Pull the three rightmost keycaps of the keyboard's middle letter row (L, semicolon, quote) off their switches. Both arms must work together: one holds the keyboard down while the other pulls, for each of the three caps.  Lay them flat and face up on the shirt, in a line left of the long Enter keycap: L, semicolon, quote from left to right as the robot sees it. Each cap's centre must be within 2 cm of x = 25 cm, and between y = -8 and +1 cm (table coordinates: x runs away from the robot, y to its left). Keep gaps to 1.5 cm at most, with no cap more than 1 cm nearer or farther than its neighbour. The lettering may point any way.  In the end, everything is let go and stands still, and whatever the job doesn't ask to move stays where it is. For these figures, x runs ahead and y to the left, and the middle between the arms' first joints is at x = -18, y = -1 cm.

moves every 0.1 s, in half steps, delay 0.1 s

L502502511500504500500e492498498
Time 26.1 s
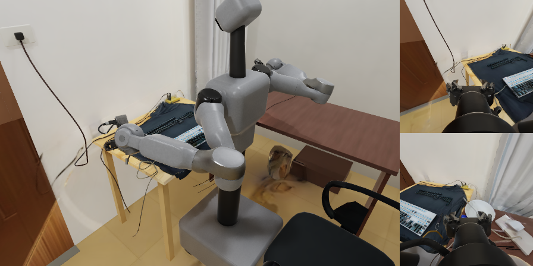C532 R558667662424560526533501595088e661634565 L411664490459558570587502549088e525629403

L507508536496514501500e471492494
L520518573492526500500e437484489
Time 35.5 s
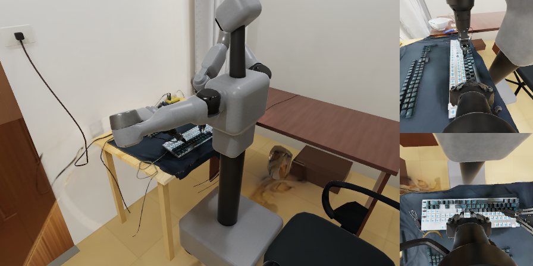C532 R505699572500600500432500427020e544572636 L484700549550576541563501422000e442611433

R500516498 L497510495
R500514498 L497510495
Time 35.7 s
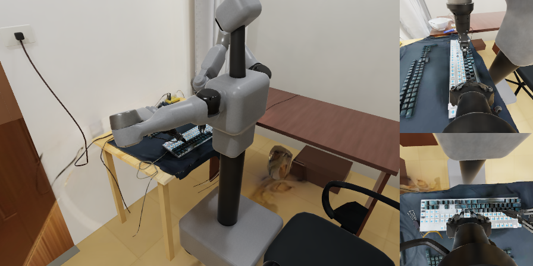C532 R505701572500600500432500427020e543573636 L484700549550576541563501422000e442611433

R500508500500500500490 L497510495
R500504500500500500490 L497510495
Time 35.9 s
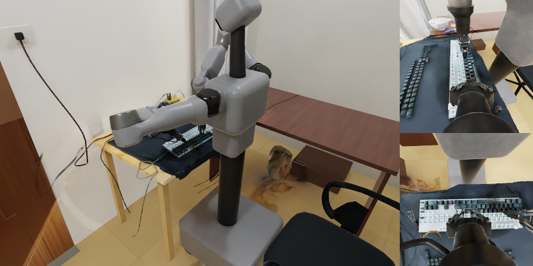C532 R505702572500600500432500427019e542573636 L484700549550576541563501422000e442611433

R500502500500500500493 L497510495
R502502500500500500495 L497510495
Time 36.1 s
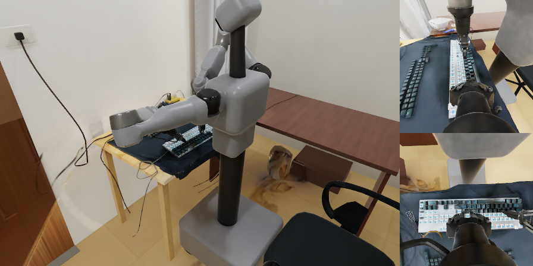C532 R505702572500600500432500427016e542573636 L484700549550576541563501422000e442611433

R502502500500500500495 L497510495
R502502500500500500495 L497510495
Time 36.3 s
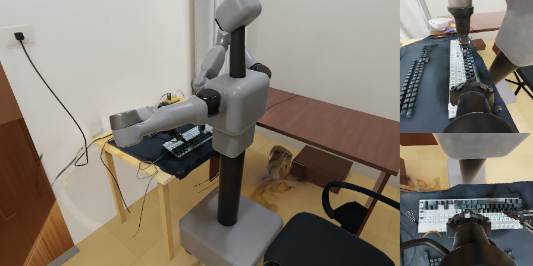C532 R505702572500600500432500427016e542573636 L484700549550576541563501422000e442611433

R502498500500500500504 L497510495
R502496498 L497510495
R502488498 L497510495
R502482498 L497510495
R502456498 L497510495
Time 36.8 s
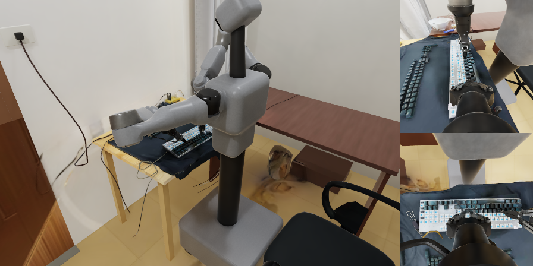C532 R505701572500600500432500427016e543572636 L484700549550576541563501422000e442611433

R500432500 L497510495
R496450501 L497510495
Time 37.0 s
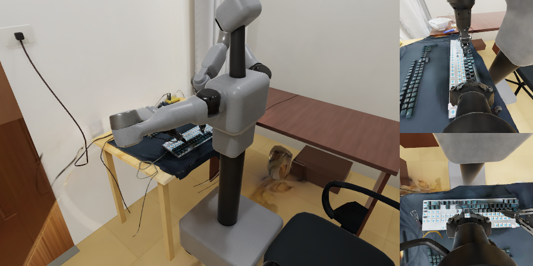C532 R506696572500600500432500427016e546570636 L484700549550576541563501422000e442611433

R496482499 L497510495
L497510495
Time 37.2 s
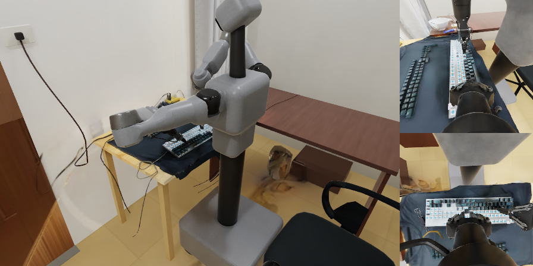C532 R505692572499600500432500427016e549568635 L484700549550576541563501422000e442611433

L497510495
L497510495
L497510495
L497510495
L497510495
L497510495
R491500502e498506502 L497510495
R470502506496498497500e492518509 L497510495
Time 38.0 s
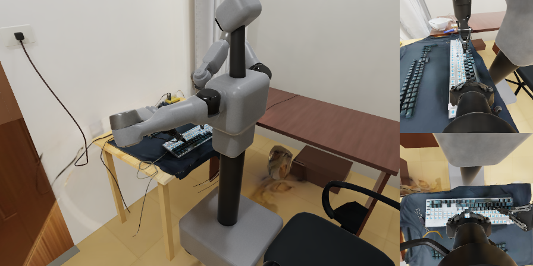C532 R505691572500600500432500427016e548568636 L484700549550576541563501422000e442611433

R438506516493498496500e483536515 L497510495
R410510531491498496500e478552520 L497510495
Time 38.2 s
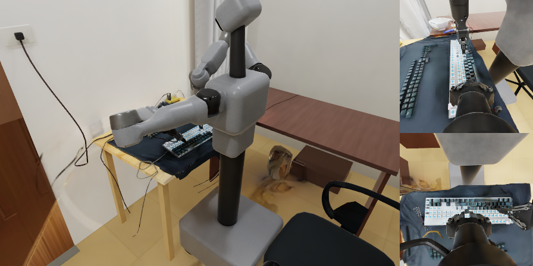C532 R502692573501600499433500426016e547570636 L484700549550576541563501422000e442611433

R397514546489500494500e475564521 L497510495
R393520566491500494500e473572523 L497510495
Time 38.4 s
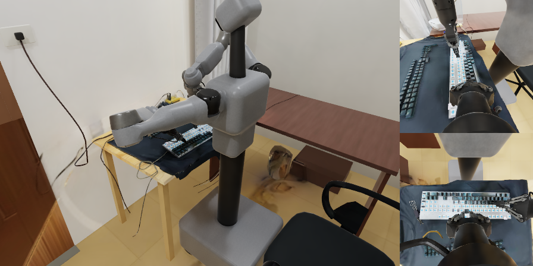C532 R493692576504600495435499424016e545576638 L484700549550576541563501422000e442611433

R395528583493500494500e475578521 L497510495
R411536594493502493500e478580518 L497510495
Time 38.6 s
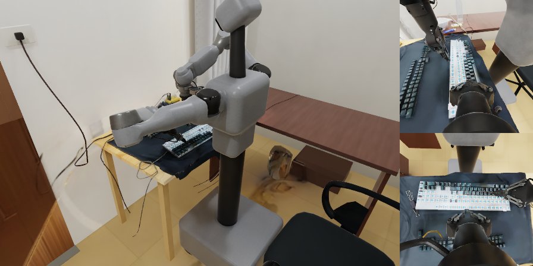C532 R483694583506600492436498423016e543583641 L484700549550576541563501422000e442611433

R429540600495502493500e483576515 L497510495
R448540595497502493500e487566512 L497510495
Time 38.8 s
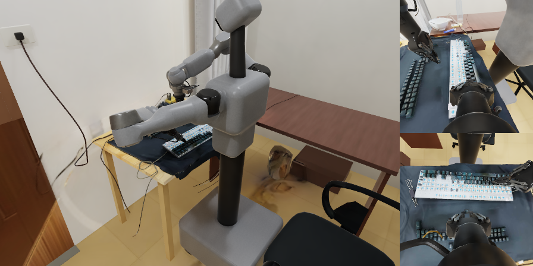C532 R475698592509599490436498423016e541590642 L484700549550576541563501422000e442611433

R468536577497504493500e491552506 L497510495
R481526551e495532505 L497510495
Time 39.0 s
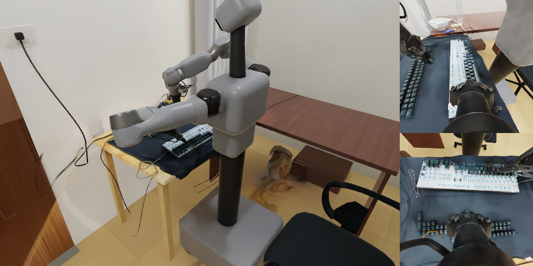C532 R471701601512599489436499423016e540596643 L484700549550576541563501422000e442611433

R491512523e498516502 L497510495
R497504505 L497510495
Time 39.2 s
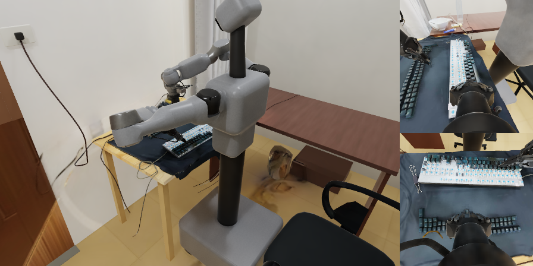C532 R469703605513599489435500424016e539599644 L484700549550576541563501422000e442611433

L497510495
R502504502 L497510495
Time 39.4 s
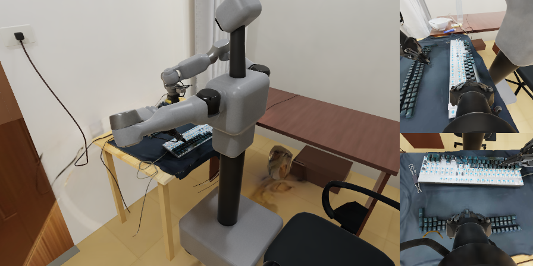C532 R469704605513599489435500424016e539599644 L484700549550576541563501422000e442611433

R502502502 L497510495
L497510495
L497510495
L497510495
L497510495
R500510500 L497510495
R500520500 L497510495
R500520500 L497510495
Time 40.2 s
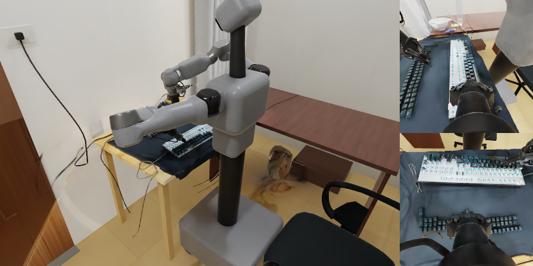C532 R469705606513599489435500424016e539600644 L484700549550576541563501422000e442611433

R500516500e487484491 L497510495
R498508498500500500514e486476489 L497510495
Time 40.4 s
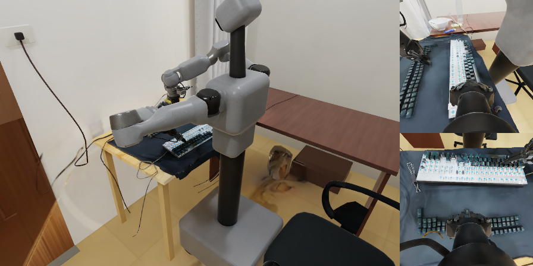C532 R469707606513599489435499424016e539600644 L484700549550576541563501422000e442611433

L497510495
L497510495
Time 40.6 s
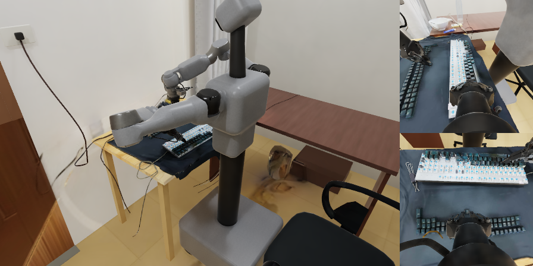C532 R469707606513599489435500424022e538598643 L484700549550576541563501422000e442611433

R498500500500498500493 L497510495
R498488500500498500491 L497510495
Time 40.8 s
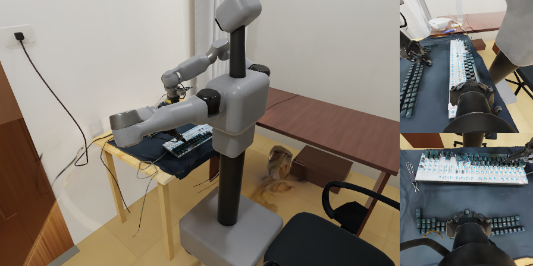C532 R469707606513599489435500424028e538598643 L484700549550576541563501422000e442611433

R498476500500500500493 L497510495
R498432500e506444489 L497510495
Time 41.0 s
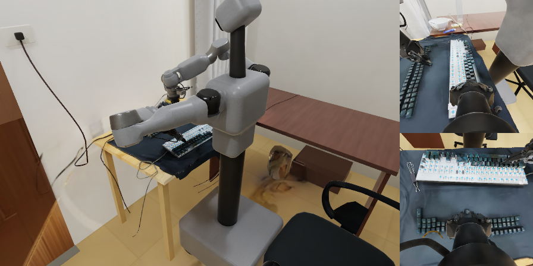C532 R469706606513599489435500424021e538597643 L484700549550576541563501422000e442611433

R498396500e513420484 L497510495
R493424505 L497510495
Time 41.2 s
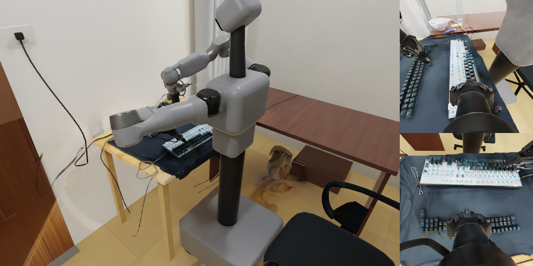C532 R470698605513598488435500424020e539592642 L484700549550576541563501422000e442611433

R498476502 L497510495
R505502497 L497510495
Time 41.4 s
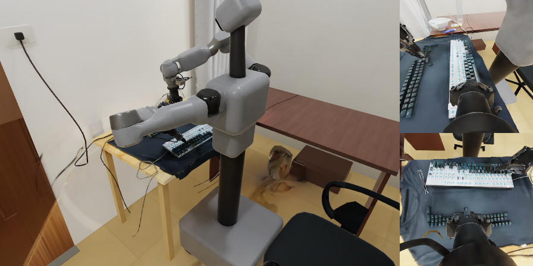C532 R469692606512599489435499424020e540586641 L484700549550576541563501422000e442611433

L497510495
L497510495
